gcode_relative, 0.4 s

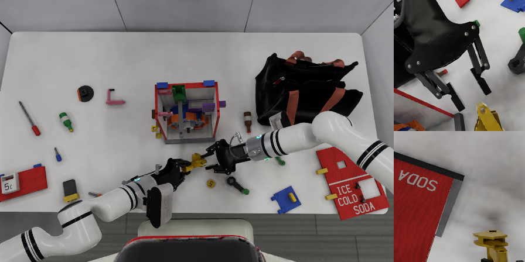R 266 -42 100, -8 73 -68, -91 -33 -25, 27. L 252 23 65, 41 -61 -68, -81 10 -58, 20. Camera 147 -11 866, 25 0 -97, -1 -100 0

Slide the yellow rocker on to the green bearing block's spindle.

T1 G91 G1 X2.4 Y4.4 Z-14.4 A0.0 B-0.2 C0.1 S27.2
T2 G91 G1 X0.0 Y0.0 Z0.0 A0.0 B0.0 C0.0 S0.0
